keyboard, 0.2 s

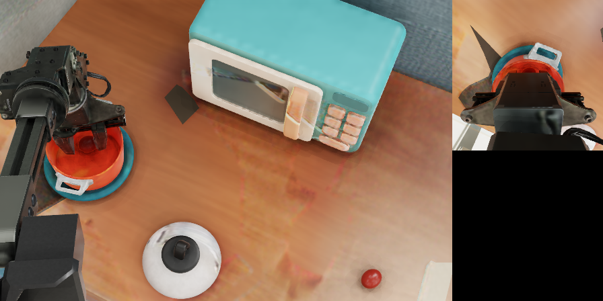R -158 728 340, 0 100 0, 99 0 15, 25. Camera 768, 0 91 41, 100 0 0

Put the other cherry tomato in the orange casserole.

> a1 r1
